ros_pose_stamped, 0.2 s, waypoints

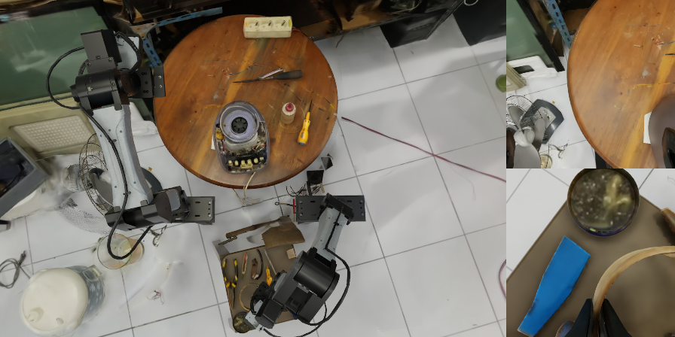R -306 -18 -147, -36 30 -88, 63 77 0, 6. L 284 272 306, 48 0 -88, 0 -100 0, 98. Camera -89 2 1104, 19 0 -98, -1 -100 0
right_pose: {position: {x: -0.3059, y: -0.0180, z: -0.1470}, orientation: {x: -0.326, y: -0.914, z: -0.081, w: 0.227}}
right_gripper: {position: 0.0062}
left_pose: {position: {x: 0.2838, y: 0.2724, z: 0.3061}, orientation: {x: 0.969, y: 0.001, z: 0.246, w: 0.001}}
left_gripper: {position: 0.0980}

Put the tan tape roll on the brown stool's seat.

right_pose: {position: {x: -0.3086, y: -0.0166, z: -0.1464}, orientation: {x: -0.326, y: -0.913, z: -0.085, w: 0.231}}
right_gripper: {position: 0.0000}
left_pose: {position: {x: 0.2840, y: 0.2722, z: 0.3063}, orientation: {x: 0.969, y: 0.000, z: 0.247, w: 0.001}}
left_gripper: {position: 0.0977}
